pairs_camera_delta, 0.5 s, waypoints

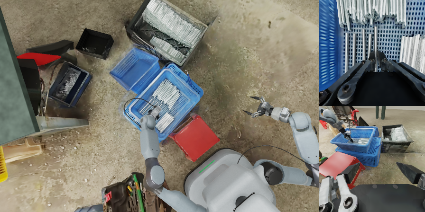R 567 -16 1213, -71 -33 62, 48 -87 9, 101. L -23 39 1470, 17 -23 96, 79 61 1, 8. Camera 1728, 0 -7 -100

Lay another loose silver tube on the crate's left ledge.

L: position x=-21 y=+39 z=-171 rotation rx=+0.9 ry=+8.7 rz=-33.1 grip=-8
